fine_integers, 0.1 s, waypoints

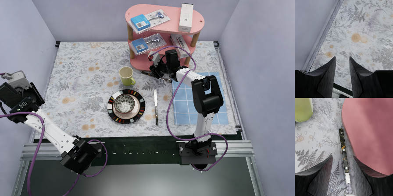R 455 -75 80, 48 70 -53, 86 -48 15, 35. L 195 470 235, 72 33 -60, 43 -90 2, 24. Camera -186 -13 970, 46 -3 -89, -2 -100 2
45501,-7537,8038,-20755,-13328,-12558,3514,19503,46971,23467,-25975,-6061,-12982,2362

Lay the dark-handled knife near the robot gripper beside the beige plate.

46070,-8465,5499,-20885,-12942,-12690,3586,19902,47771,24121,-25539,-5817,-13182,2414
